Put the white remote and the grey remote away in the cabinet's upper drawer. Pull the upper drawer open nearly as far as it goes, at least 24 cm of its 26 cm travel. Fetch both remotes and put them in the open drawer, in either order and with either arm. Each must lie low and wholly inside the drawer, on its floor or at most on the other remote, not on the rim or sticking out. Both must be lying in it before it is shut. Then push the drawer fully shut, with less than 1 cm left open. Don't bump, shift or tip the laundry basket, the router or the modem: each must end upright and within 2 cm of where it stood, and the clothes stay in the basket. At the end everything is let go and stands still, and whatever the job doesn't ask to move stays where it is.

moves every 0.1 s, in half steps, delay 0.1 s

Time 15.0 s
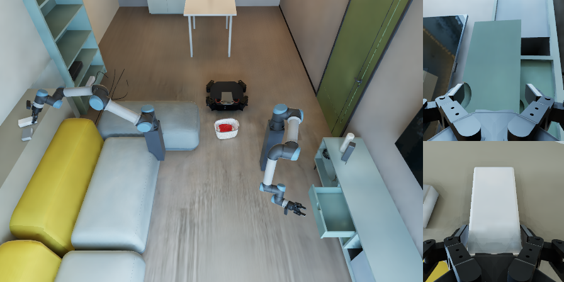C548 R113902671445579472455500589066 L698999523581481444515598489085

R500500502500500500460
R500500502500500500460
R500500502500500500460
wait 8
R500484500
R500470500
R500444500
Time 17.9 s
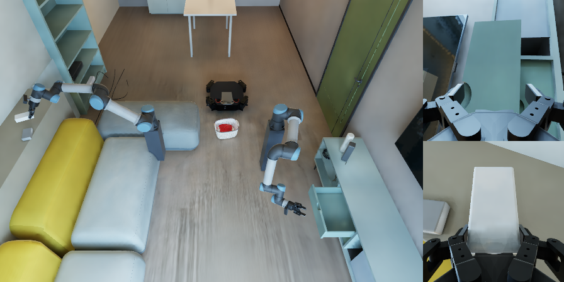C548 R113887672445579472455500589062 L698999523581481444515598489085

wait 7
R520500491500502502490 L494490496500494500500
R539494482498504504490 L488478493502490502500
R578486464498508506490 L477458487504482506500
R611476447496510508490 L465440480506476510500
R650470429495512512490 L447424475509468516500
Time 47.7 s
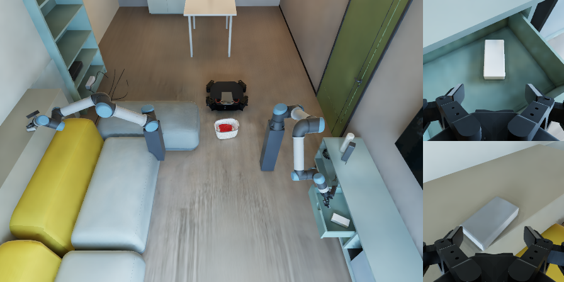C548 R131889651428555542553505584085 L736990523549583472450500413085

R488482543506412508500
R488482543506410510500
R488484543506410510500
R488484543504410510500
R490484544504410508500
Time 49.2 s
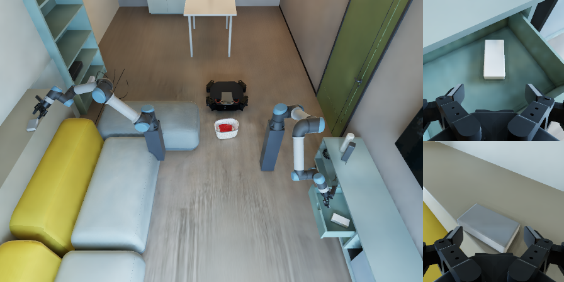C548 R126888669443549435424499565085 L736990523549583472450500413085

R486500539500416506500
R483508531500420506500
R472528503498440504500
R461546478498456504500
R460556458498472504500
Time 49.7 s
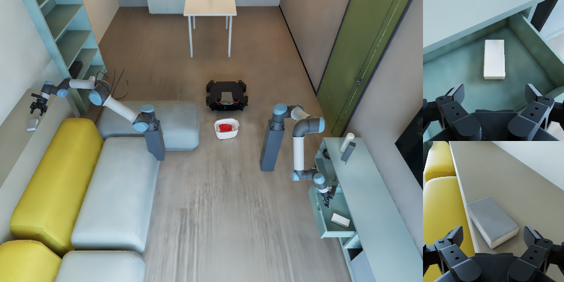C548 R123890674472549418405496530085 L736990523549583472450500413085

R460562448498486502500
R468556446500492502500
R474548449
R484534461
R489520473
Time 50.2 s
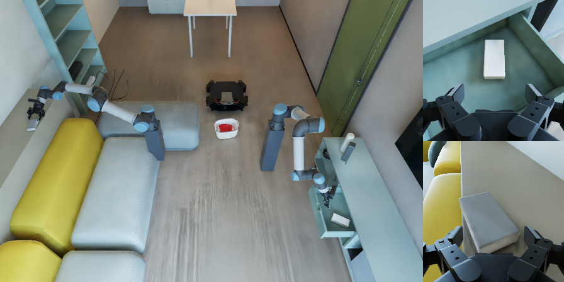C548 R117899667479549415402495521085 L736990523549583472450500413085

R495510486
R496504494
hold
hold
hold
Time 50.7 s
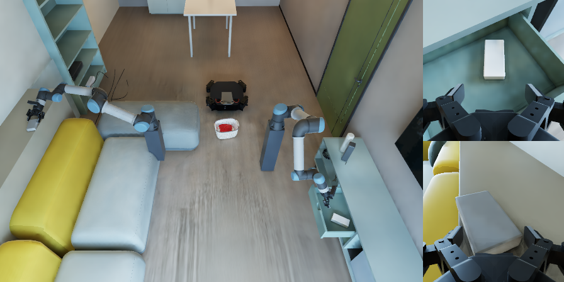C548 R116901665479549415402495521085 L736990523549583472450500413085

hold
hold
hold
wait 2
R500500500500500500460
R500500500500500500460
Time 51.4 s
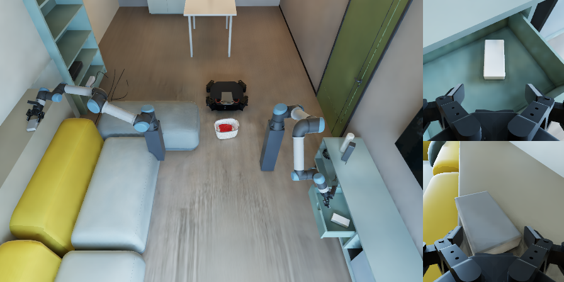C548 R116900664479549415402495521085 L736990523549583472450500413085

R500500500500500500460
hold
R500498500500500498460
R502498500500500498460
R502498500500500498460
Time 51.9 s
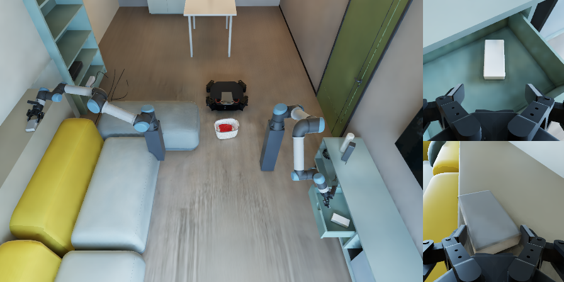C548 R116900664479549415402495521073 L736990523549583472450500413085

hold
hold
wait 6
R508484502
R518468505
R534444508
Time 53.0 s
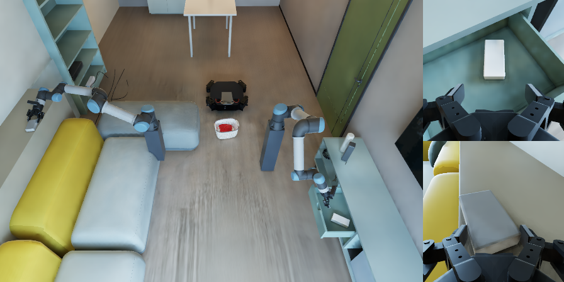C548 R117900664480549415402496521072 L736990523549583472450500413085

R546422510
R549418512
R547418512
R536438510
R524458509
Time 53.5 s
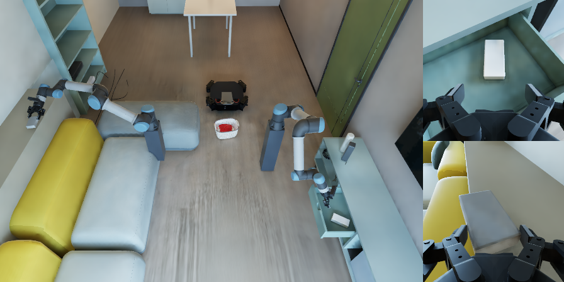C548 R122890665480549415402496521072 L736990523549583472450500413085

R514474507
R508484506
R504490504
R502492504
R500494504
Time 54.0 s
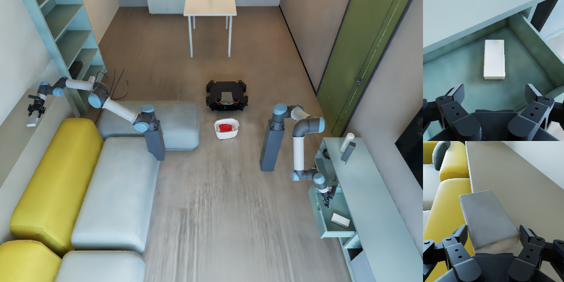C548 R125887666480549415402496521072 L736990523549583472450500413085

R500496502
hold
hold
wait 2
R518498491502508498490 L490490502
R537494484506516496490 L480480503
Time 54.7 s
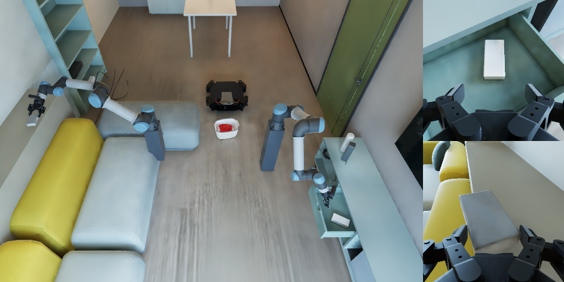C548 R125886666479549415402495521072 L736990523549583472450500413085

R576488468510532490490 L460460506
R606482451517544487490 L441444509
R645476433521558483490 L419426510500504500500
R674472420525566481490 L401414513500508500500
R696472409525566481490 L381406512500516500500
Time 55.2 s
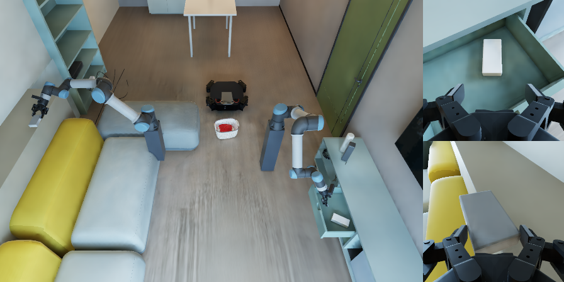C548 R136884661468556423407499537072 L730984524549582472450500413085

R709472402523562481490 L367402514502522500500
R713476396521550485490 L355404513502530500500
R713480392517540487490 L347406513502536500500
R714486386512524491490 L341412513502544500500
R712490380510510492490 L337416512502548500500
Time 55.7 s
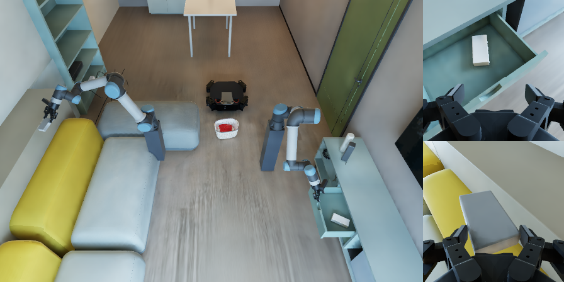C548 R167880646454567442422500562072 L711970525545583466440500420085

R710496376506496494490 L333420510502552500500
R708500372504486496490 L333422510502556502500
R708502370502480498490 L331424510502556502500
R708502370502476498490 L331424510502558502500
R706504368502474500490 L331424510502558502500
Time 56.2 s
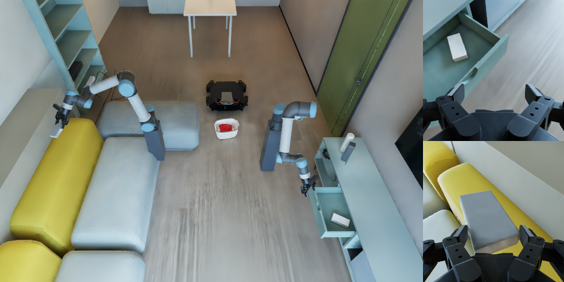C548 R198878628457570444421500561072 L686958526534583457421501439085

R706504368502474500490 L331424512502558500500
R706504368500474500490 L331424512502558500500
R708504370500472500490 L331424514502558500500
R710504372500472500490 L329426516502558502500
R712506374500470500490 L329428518502558502500
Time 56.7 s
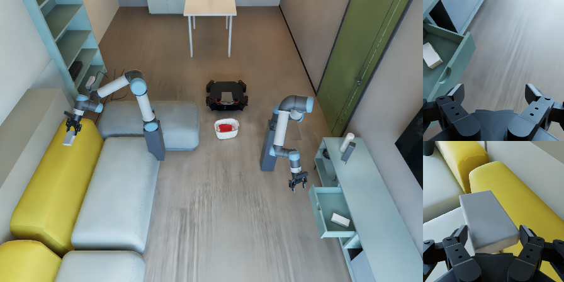C548 R229879608465571438413500550072 L661947528520584449406501465085

R714506380500470500490 L329428522502558502500
R718508386500468500490 L331430524500558502500
R721508392498468500490 L330430528500558500500
R725510400498466500490 L330432530500558500500
R727512409496464498490 L330434534502560500500
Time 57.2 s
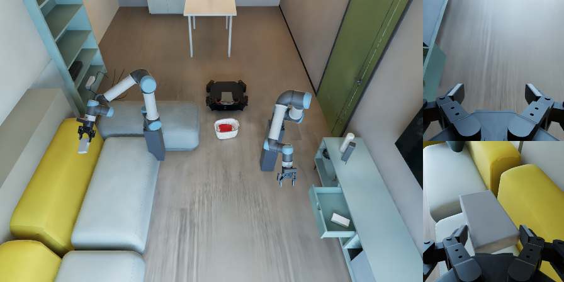C548 R261879590475570433406500535072 L636936530503584446400500494085

R730514415496462498490 L330434536502560500500
R734514423496462498490 L330434538502560502500
R736516429494460500490 L330432538500560502500
R739518439494458500490 L330432540500558502500
R741518445494458500490 L330432542500558502500
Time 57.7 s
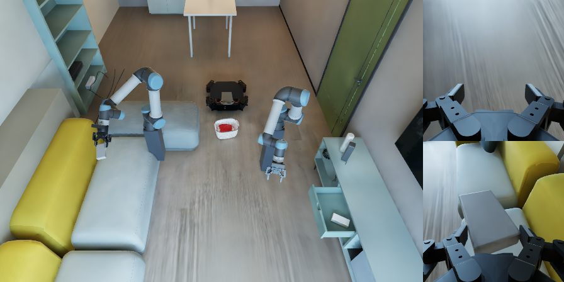C548 R296881577489569428401501516071 L611927535487585448403500525085

R742520455492456498490 L332434544500558502500
R744520461492456498490 L332434548498560502500
R746522472492454498490 L331436550498560502500
R745524480490452498490 L331436552498560502500
R747526490490452498490 L331436556498560502500
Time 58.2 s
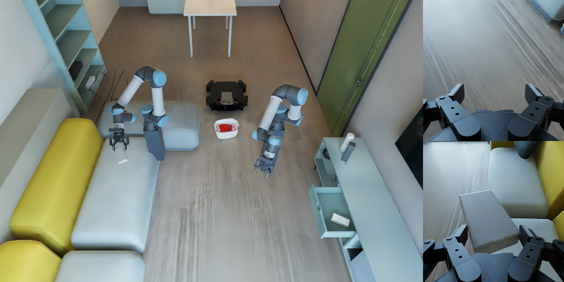C548 R332883570506566425400502493071 L586917542471584455415499553085

R746528496490450498490 L333438558498558502500
R746530504490450498490 L333438558498558502500
R746532510490450498490 L333438560498558502500
R746532514490450498490 L333438560498560502500
R747534518490450496490 L333440562500560502500
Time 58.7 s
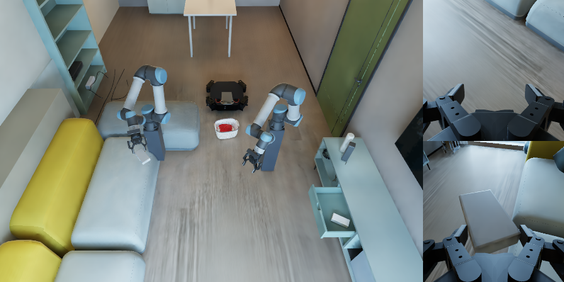C548 R369887569526561425405502468071 L561908550458584465435499576085

R747534520490448496490 L333444562500560502500
R747534520490448496490 L333446562500560502500
R747534522488448497490 L335446562500558502500
R745534522488448497490 L335446562500558502500
R745534522488450497490 L335446562500558502500
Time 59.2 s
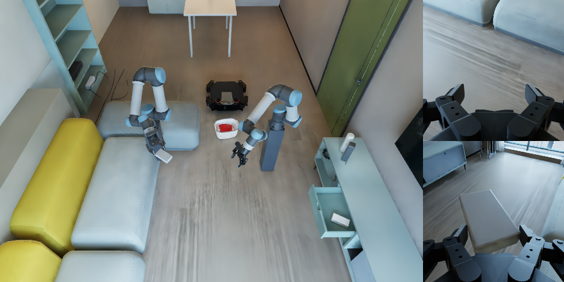C548 R405891572547556432417501444071 L537900559448583479461499592085

R745532522488450497490 L335446562500558502500
R747532520488450497490 L339448562498558502500
R747532520488448497490 L341450561498556502500
R735532519490450498490 L355456555498552502500
R721530518490454498490 L369460552500548502500
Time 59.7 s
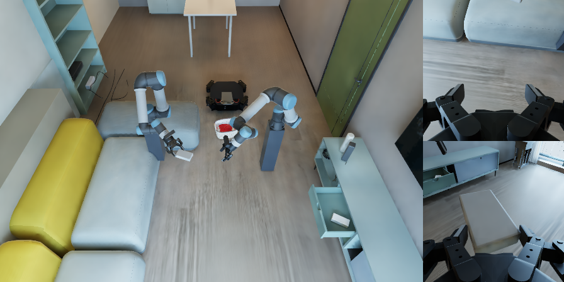C548 R442895575564551443435497424071 L513891568443582494490500599085

R687526517492460498490 L392468543500540500500
R657524515492468498490 L410474536500532500500
R608518511496478498490 L439484525500522500500
R570514507498486500490 L461490516500514500500
R538510504498492500490 L477496511500508500500
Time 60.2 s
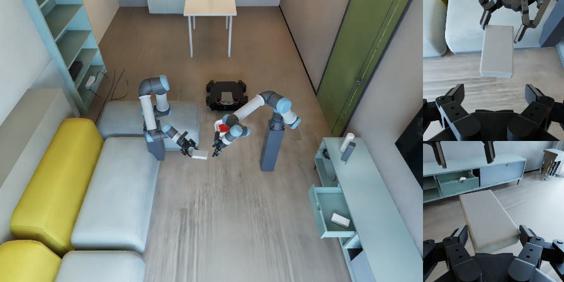C548 R468898577575548454450495413071 L497886573443582505509500600085

R520508501 L488500507
R512506499 L492502506
R508506498 L494504504
R504504498 L496504504
R502504498
